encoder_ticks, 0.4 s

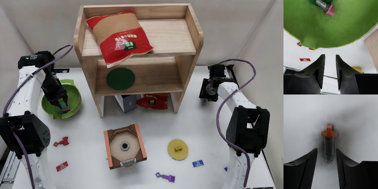R joints -4 132 106 -36 6 12, 527 -352 32, 47 -14 -87, -30 -95 -1, 36. L joints 8 131 133 -88 -1 -25, 418 355 136, 6 4 -100, 55 -83 0, 20. Camera 0 11 831, 56 -2 -83, -1 -100 2
1999,3546,3256,1639,2116,2186,36,2136,3540,3557,1051,2031,1763,20

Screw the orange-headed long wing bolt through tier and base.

2000,3563,3246,1651,2122,2183,36,2136,3540,3557,1051,2031,1763,21
